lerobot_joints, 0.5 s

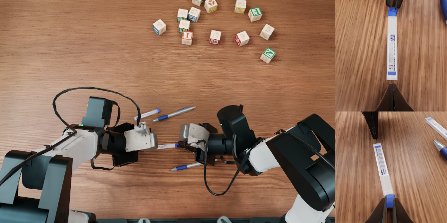R joints 31 108 24 38 -41 -34, 227 8 13, 12 82 -56, 99 -15 -1, 9. L joints -10 92 30 -17 38 71, 219 112 14, 5 -64 -77, -99 -11 3, 0. Camera 30 54 898, 32 -1 -95, -1 -100 0
{"right_j1.pos": 31.0, "right_j2.pos": 107.8, "right_j3.pos": 24.2, "right_j4.pos": 37.7, "right_j5.pos": -41.0, "right_j6.pos": -34.1, "right_grip.pos": 9, "left_j1.pos": -9.7, "left_j2.pos": 92.4, "left_j3.pos": 30.3, "left_j4.pos": -17.1, "left_j5.pos": 38.1, "left_j6.pos": 71.0, "left_grip.pos": 0}

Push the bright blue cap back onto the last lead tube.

{"right_j1.pos": 32.4, "right_j2.pos": 108.2, "right_j3.pos": 23.9, "right_j4.pos": 39.3, "right_j5.pos": -39.9, "right_j6.pos": -32.4, "right_grip.pos": 4, "left_j1.pos": -9.7, "left_j2.pos": 92.4, "left_j3.pos": 30.3, "left_j4.pos": -17.1, "left_j5.pos": 38.1, "left_j6.pos": 71.0, "left_grip.pos": 0}
